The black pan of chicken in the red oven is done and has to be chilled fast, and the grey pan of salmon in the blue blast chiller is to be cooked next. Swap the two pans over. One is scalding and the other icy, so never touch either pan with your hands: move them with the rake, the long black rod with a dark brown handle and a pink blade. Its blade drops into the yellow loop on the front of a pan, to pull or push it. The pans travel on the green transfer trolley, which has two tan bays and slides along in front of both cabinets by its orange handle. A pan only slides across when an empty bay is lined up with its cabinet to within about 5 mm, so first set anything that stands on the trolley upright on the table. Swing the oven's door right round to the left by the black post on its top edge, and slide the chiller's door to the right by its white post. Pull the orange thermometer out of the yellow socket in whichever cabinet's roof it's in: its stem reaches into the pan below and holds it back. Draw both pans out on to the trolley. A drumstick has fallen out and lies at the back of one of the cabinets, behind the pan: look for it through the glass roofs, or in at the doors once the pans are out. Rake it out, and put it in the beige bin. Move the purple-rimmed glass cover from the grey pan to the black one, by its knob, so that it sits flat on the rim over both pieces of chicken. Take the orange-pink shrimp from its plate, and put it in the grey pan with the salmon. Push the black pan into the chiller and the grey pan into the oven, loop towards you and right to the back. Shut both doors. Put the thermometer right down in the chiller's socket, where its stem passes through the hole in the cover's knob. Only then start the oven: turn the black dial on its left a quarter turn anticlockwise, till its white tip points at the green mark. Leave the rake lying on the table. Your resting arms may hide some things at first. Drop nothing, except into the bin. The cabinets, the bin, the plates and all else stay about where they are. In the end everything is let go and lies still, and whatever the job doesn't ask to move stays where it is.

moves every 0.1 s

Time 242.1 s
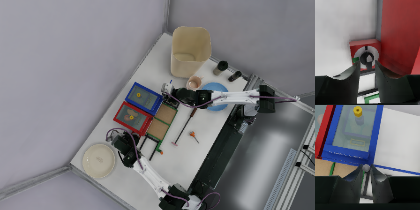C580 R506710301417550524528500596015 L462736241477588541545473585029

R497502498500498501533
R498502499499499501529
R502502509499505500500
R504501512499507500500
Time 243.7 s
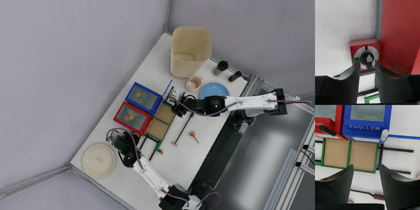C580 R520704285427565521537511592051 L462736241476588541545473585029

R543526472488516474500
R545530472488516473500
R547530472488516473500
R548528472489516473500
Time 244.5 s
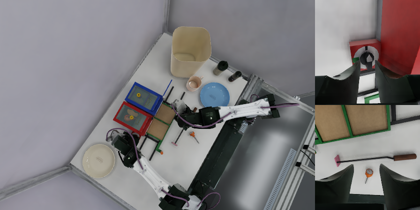C580 R537716266462591515564514575051 L462736241476588541545473585029

R549520467487514473500
R549519465487514473500
R549518466487513473500
R541512476491510478500
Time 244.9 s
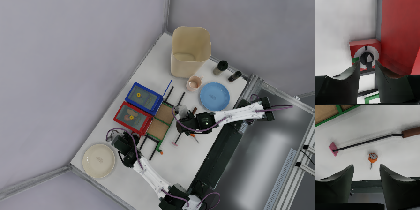C580 R545722256481598506575511565051 L462736241476588541545473585029

R537513480493508481500
R533513484494507483500
R531515485495506484500
R532518487496505483500
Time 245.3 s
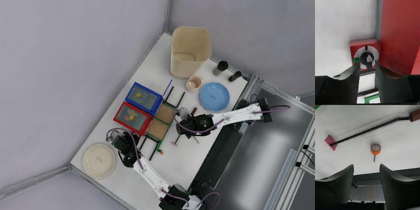C580 R548723251487599499580510559051 L462736241476588541545473585029

R531520493498503485500
R528519497500501487500
R525517499501500489500
R521515500501500491500
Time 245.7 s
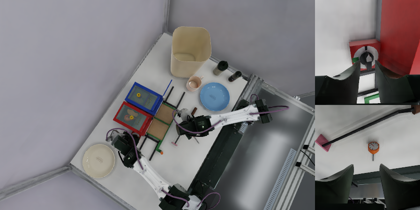C580 R551727249493600497582507556051 L462735241476588542545472585029

R519516500501499491500
R520517500501499491500 L501503499
R520515501502499491500 L501505499
R520512501502499492500 L501505498
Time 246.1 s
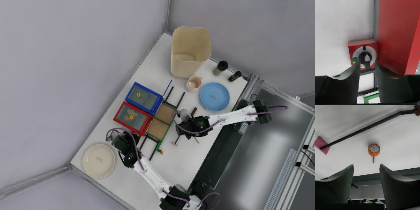C580 R551730248494600496582507556051 L462735242476587542546472584029

R520508501502499492500 L501505498
R520507501502499492500 L501505498
R521507502502499491500 L501505498
R521507502502499491500 L501505498
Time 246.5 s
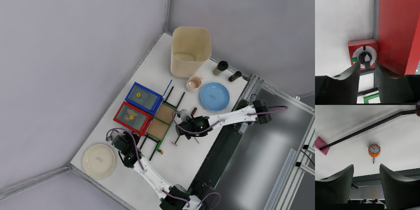C580 R551731248494600496582507556051 L462735242476587542546472584029

R520505502502499492500 L501504498
R516504502501499493500 L501504498
R511502502501499495500 L501504499
R505500501 L501504499
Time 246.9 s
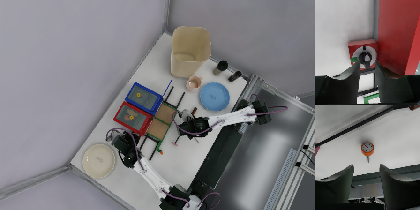C580 R556732249500600498582501557051 L462735242476587542546472584029

L501504499
L501504499
R498499500 L501504498
R497499500 L500504499
R497499499 L500504499
R497499500 L500503499
R497499500 L500503499
R497499500 L500503500
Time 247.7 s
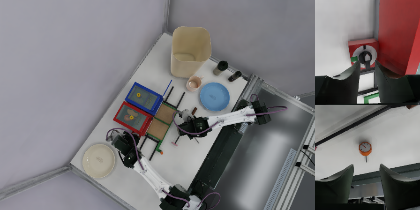C580 R557732249502600498582500557051 L463735241476588542545472585029

R497499499 L500503500
R497499500 L500502500
R497499500 L499501500
R498499500
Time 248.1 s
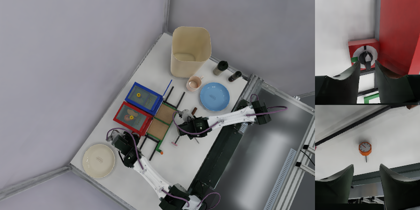C580 R556732249502600498582500557051 L463736241477588541545472585029

R498499500
hold
R499510500
R499519499
R500521499500501500500
R503525500
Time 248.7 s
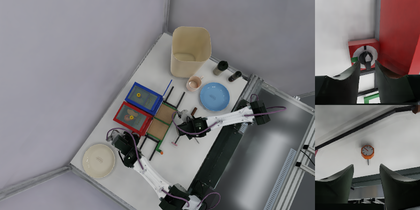C580 R555735249500600498582501557051 L463736241477588541545472585029

R504523500
R503521500
R503520500
R503515500
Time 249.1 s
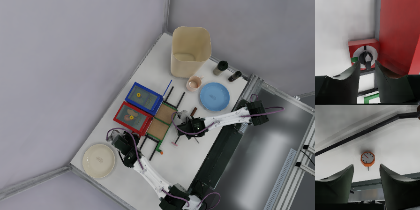C580 R555740248500600498582501557051 L463736241477588541545472585029

R504514500
R505513500
R506515500
R507516500
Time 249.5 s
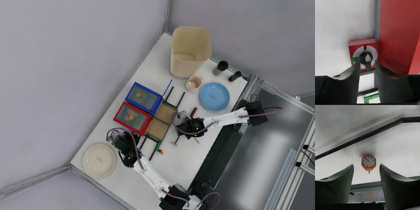C580 R554742248499600498582502557051 L463736241477588541545472585029

R507514500
R506511500
R506508500
R507507500
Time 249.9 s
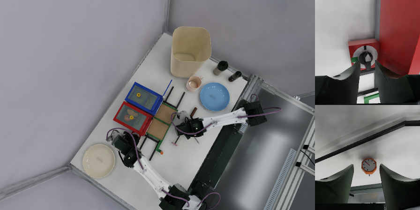C580 R554744248499600497582502557051 L463736241477588541545472585029

R507506500
R508506500
R507505500
R504503500
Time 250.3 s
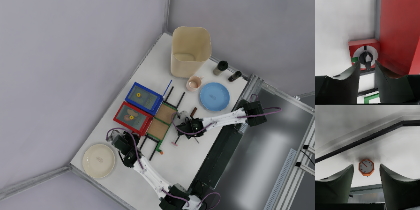C580 R556745249501600498582500557051 L463736241476588541545472585029

R502501500
hold
hold
hold
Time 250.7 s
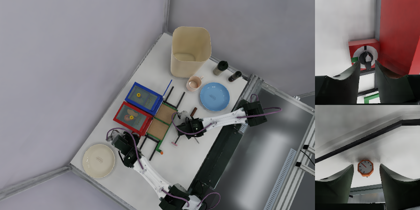C580 R556746249501600498582500557051 L463736241476588541545472585029

hold
R500499500500500501460
R500500500500500500460
R500499500500500500460
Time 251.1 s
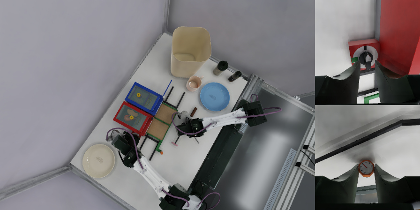C580 R556746248501600498583500556029 L463736241476588541545472585029

R499499500500500501471
R499499500500500501471
R499499500500500501471
R499484500
R500468500
R499452500
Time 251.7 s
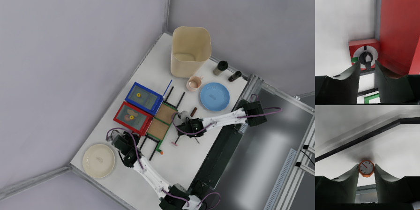C580 R557744248502600498583499556029 L463736241476588541545472585029

R497437500
R489434507504497509490
R485438514509494513490
R481447521514492517490
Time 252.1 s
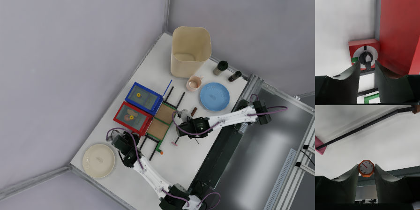C580 R552729249494600500582505558029 L463736241476588541545472585029

R477453525517490519490
R474456527519489521490
R470455528519489523490
R467453529519488524490
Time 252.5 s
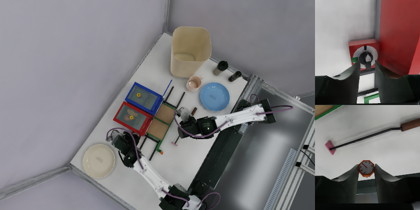C580 R546720255479597513575507565029 L463736241476588541545472585029

R463450528519488527490
R458448529520488528490
R456447530520488529490
R450446533520489529490
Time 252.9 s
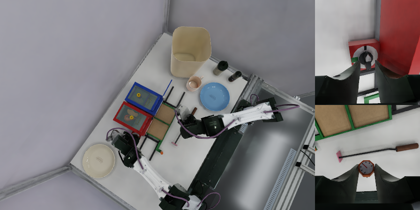C580 R538711261459588524565510575029 L463736241476588541545472585029

R445444536520489530490
R444446538518491528490
R445447540516493526490
R447448541515494525490
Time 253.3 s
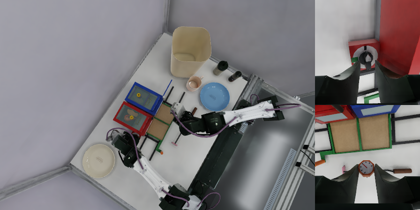C580 R527705267443577528555510583029 L463736241476588541545472585029

R457453532512496521490
R457456530511496520490
R456457530511496519490
R451457534511496520490
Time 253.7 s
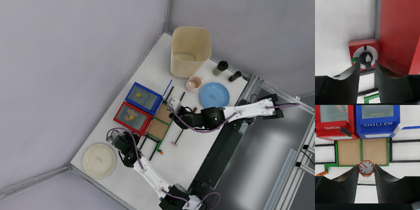C580 R516696274430565531548510587029 L463736241476588541545472585029

R457464531509498517490
R456468530509497516490
R455469529509496515490
R450466531510495517490
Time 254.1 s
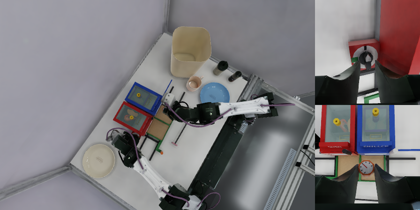C580 R506692282424556533545508589029 L463736241476588541545472585029

R457468527508496516490
R457469528508496516490
R455469528509495516490
R449467531509494518490
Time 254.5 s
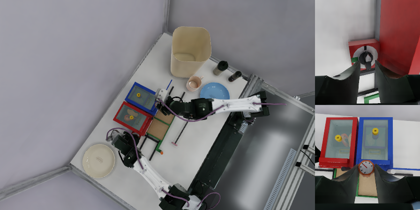C580 R496689288419548533541506591029 L463736241476588541545472585029

R458470528508496516490
R458473529508496516490
R457472529508495516490
R451469531509495518490
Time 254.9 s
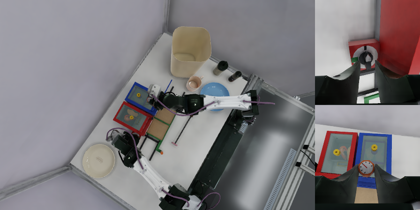C580 R487689293415541532537505593029 L463736241476588541545472585029

R460472529508496516490
R463474529508496515490
R466474525507496515490
R465471524507496516490
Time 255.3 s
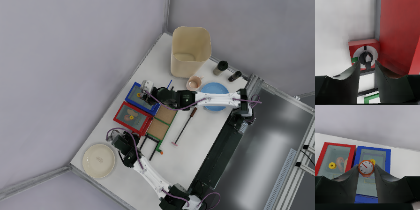C580 R477689300411534531534503594029 L463736241476588541545472585029

R469473524507497515490
R478480520506498512490
R484483516505499511490
R489484513504499510490
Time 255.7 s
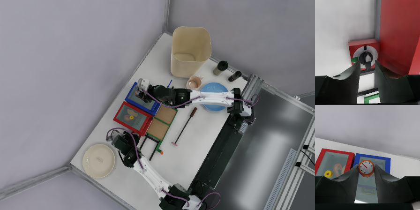C580 R470689303409528529531501595029 L463736241476588541545472585029

R491483512503500510490
R493489512503500508490
R494494512503500507490
R495496512503500506490
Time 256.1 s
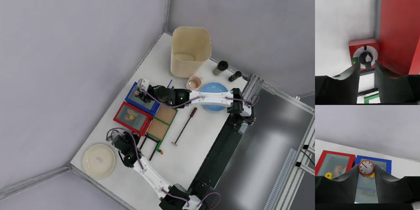C580 R470690303408526529530502595029 L463736241476588541545472585029

R495496512503501506490
R495491513503501507490
R495487513503501507490
R495486513503501507490
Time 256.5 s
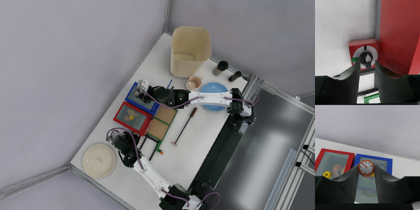C580 R469692303408526529530501595029 L463736241476588541545472585029

R495484513503501507490
R495485513502501507490
R496486513502501506490
R496487511502501506490
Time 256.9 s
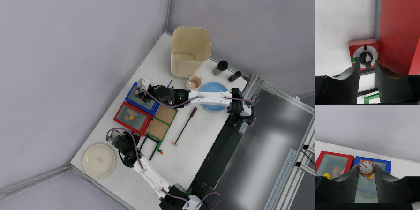C580 R469691305407523529531501595029 L463736241476588541545472585029

R497490508502500504490
R497493502501500503490
R498497498
R499500497
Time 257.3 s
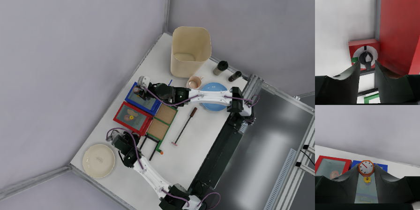C580 R468688307407520530531501595029 L463736241476588541545472585029

R499501497
R499501497
R500501498
R500500498
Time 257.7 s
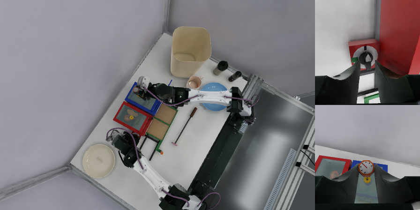C580 R468689307407520530531501595029 L463736241476588541545472585029

R500499498
R500498498
R500498499
hold
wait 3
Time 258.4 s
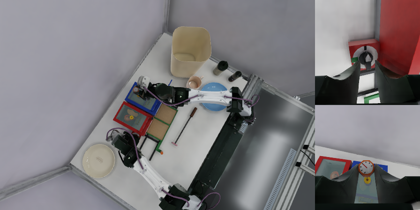C580 R468688307407519530531501595030 L463736241476588541545472585029

hold
hold
hold
hold
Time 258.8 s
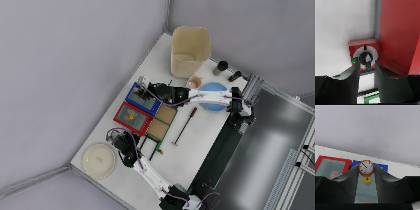C580 R468688307407520530531501595030 L463736241476588541545472585029

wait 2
R501504500
R501509500
R501513500
R501518500
R501519500
R500517500
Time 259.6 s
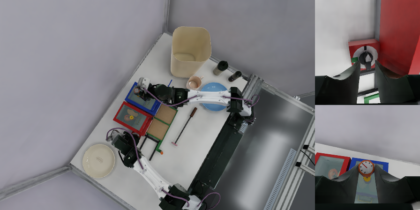C580 R469693307407521530531501595030 L463736241476588541545472585029

R500516500
R500516500
R500521500
R500525500
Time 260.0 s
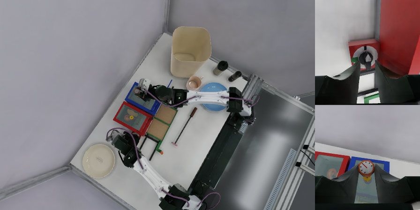C580 R468696307407520530531501595030 L463736241476588541545472585029

R500523500
R500525500
R500524500
R501522500
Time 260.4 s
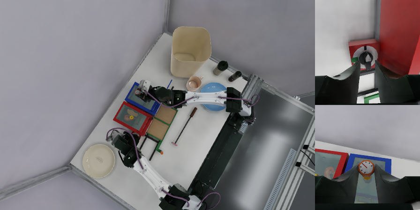C580 R468701307407520530531501595030 L463736241476588541545472585029

R501519500
R501517500
R501516500
R501517500
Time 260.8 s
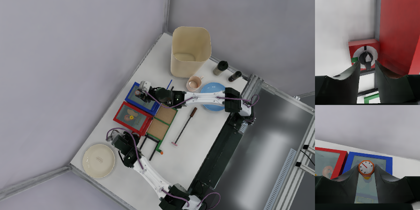C580 R468704307407520530531501595030 L463736241476588541545472585029

R501518500
R501518500
R501515500
R501512500
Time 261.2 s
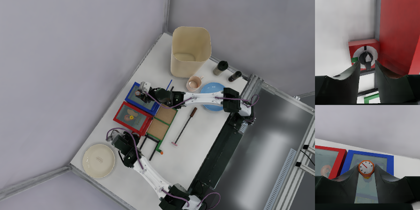C580 R468707307407520530531501595030 L463736241476588541545472585029

R502510499
R502509499
R502509499
R502509500
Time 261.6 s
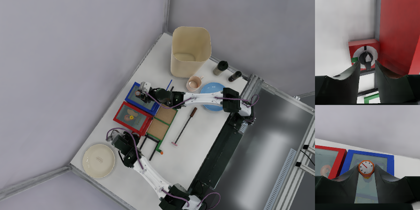C580 R468708307407520530531501595030 L463736241476588541545472585029

R502507500
R501504500
R501502500
hold
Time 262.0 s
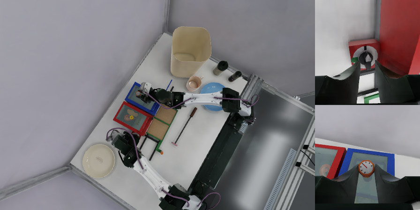C580 R468709307407519530531501595030 L463736241476588541545472585029

hold
hold
hold
R500501500500500499523 L501500501
R500501500500500499523 L501499502
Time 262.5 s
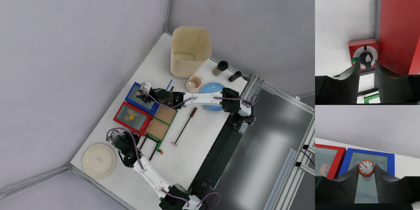C580 R468709307407519530531501595039 L463736241476588541545472585029

R500501500500500499522 L501499501500500500479
L501499501500500500479
L501499501500500500485
L501500501499500500495
